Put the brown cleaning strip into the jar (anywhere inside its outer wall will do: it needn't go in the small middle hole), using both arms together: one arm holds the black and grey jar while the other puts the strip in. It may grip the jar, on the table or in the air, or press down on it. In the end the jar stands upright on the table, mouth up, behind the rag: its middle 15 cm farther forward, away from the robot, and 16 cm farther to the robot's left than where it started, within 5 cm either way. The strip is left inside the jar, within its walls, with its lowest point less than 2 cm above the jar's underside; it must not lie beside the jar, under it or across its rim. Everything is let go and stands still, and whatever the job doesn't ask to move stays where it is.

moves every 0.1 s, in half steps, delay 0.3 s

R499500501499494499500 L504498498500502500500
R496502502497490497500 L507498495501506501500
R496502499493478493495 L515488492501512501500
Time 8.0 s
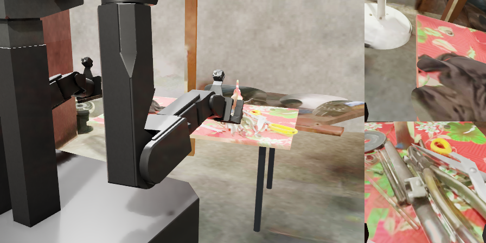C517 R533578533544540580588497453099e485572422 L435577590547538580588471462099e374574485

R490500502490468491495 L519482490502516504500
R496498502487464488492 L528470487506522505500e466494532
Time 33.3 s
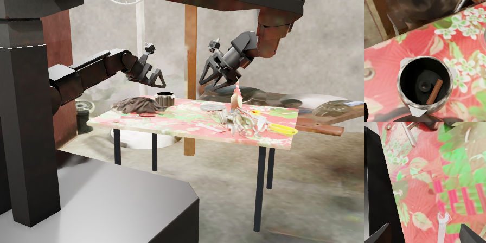C517 R518561549432573511558544569059e551488483 L477570602562559552565500424099e388564530

L489498501
L489498501
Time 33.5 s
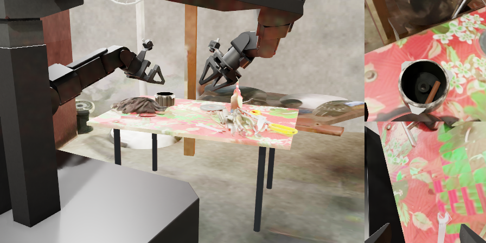C517 R518561549432573511558544569059e551488483 L476567601563557553565499424099e388564530

L490498499
L492496500
L492496500
L492496500
L492496500
L492496500
L493498499
L496500499
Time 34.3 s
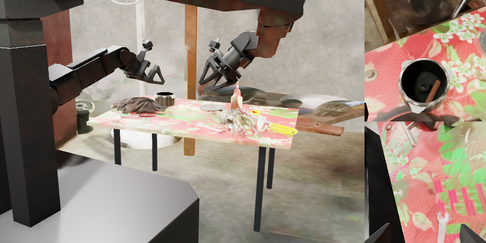C517 R518561549432573511558544569059e551488483 L476567601563557553565499424099e388564530

hold
hold
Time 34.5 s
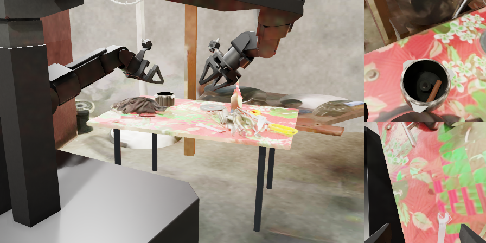C517 R518561549432573511558544569059e551488483 L475567601563557553565500424099e387564530

hold
hold
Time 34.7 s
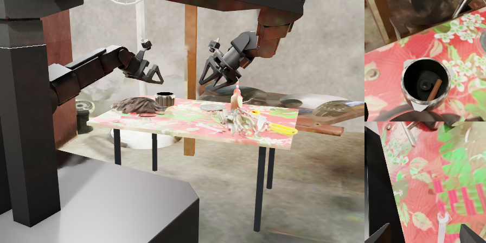C517 R518561549432573511558544569059e551488483 L475567601563557553565500424099e387564530

hold
hold
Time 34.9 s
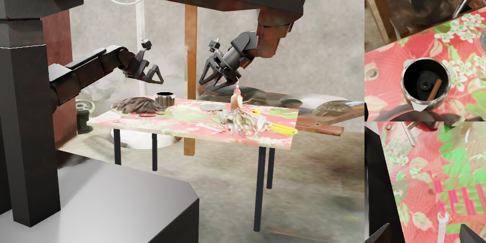C517 R518561549432573511558544569059e551488483 L475567601563557553565499424099e387565530

hold
hold
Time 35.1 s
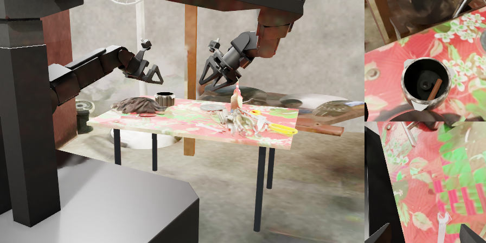C517 R518561549432573511558544569059e551488483 L475567601563557553565499424099e387565530

hold
hold
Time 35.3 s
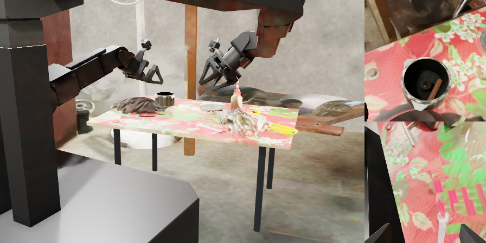C517 R518561549432573511558544569059e551488483 L475567601563557553565499424099e386565530

hold
hold
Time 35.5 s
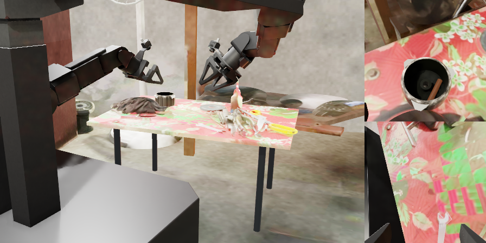C517 R518561549432573511558544569059e551488483 L475567601563557553565499424099e386565530

hold
hold
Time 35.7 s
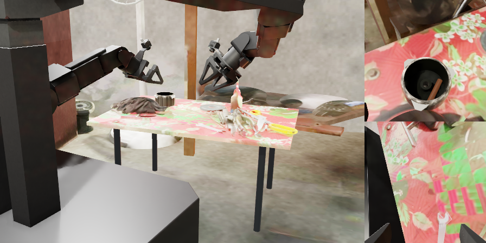C517 R518561549432573511558544569059e551488483 L475567601563557553565499424099e386565530

done
